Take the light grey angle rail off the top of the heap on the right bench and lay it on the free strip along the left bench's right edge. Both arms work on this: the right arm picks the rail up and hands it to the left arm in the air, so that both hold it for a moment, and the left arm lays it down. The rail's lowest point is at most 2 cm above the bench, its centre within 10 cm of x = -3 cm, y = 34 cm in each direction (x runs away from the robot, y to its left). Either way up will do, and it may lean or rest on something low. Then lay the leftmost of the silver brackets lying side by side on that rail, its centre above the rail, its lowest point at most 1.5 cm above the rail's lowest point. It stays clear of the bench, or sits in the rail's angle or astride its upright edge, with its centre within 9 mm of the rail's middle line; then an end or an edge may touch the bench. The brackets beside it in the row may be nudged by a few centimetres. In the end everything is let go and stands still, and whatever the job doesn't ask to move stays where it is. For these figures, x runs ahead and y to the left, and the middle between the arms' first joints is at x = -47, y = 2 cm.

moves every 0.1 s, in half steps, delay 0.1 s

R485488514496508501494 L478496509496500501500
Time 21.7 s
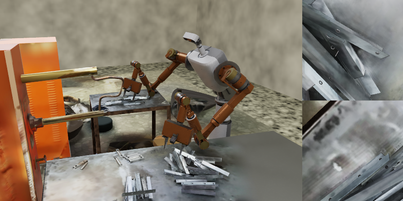C520 R450692780472595488415481549084e499692826 L525693566478597490415486550084e571696598

R465472526489516500494 L453490520494500500500
R439450548481530500485 L419486533487500500500
R417434568475540500486 L389480544481498500500
R419432569475540500485e455460527 L376478552481500500500
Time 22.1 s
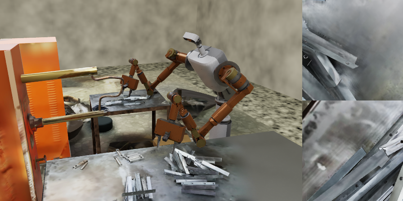C520 R439683790469593482428489568067e495688828 L509692572480596481414492550084e565692602

R425438563477536500488e457458532 L372476553480500502500
R446454545483524500492 L384476548481500500500
R465468528489516500494 L398478543483500500500
R481484512494508500500 L428482530489500502500
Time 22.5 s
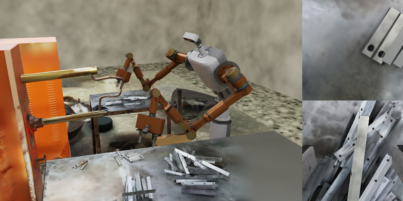C520 R428674800466591477443499582052e489682832 L484689581480593468414499551084e555685608

R493494502e497490527 L452486521493500502500
R496496499e499492527 L475490510e486486493
R496496501 L493492502e494494487
R496496499 L499494502
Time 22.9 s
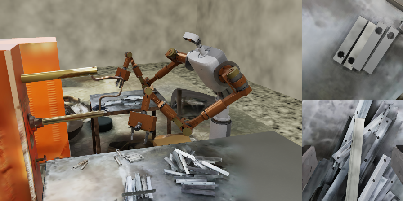C520 R427673801466591477445500583052e488681834 L477688584480592465414501551084e550681610

R496496501 L499494502
L499494502
L497494501
hold
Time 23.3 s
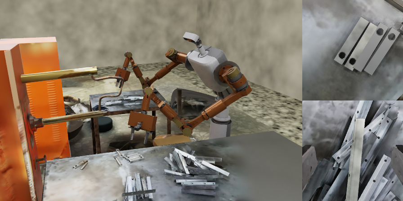C520 R427673801466591477445501583052e489681835 L477687584480591465414500551084e550681609

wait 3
R514520503506502500492
R525540507511506500492
R540562512518510498485
R552578516522510497486e563530539
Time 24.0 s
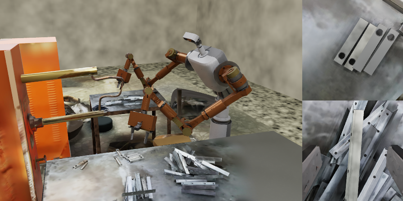C520 R431680803465593485448494585035e493684837 L477687584480591465414500551084e550681609

R540562512516508497490e551520537
R528544510511506498493
R513520505506502500500
R504506501
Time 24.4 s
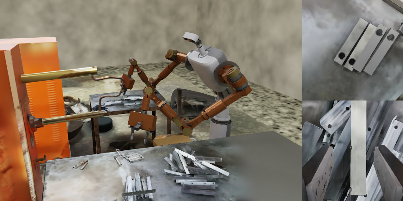C520 R438691805466594496452487587027e501688842 L477687584480591465414500551084e550681609

hold
hold
R499510502
R501520503497500501500
R501526504
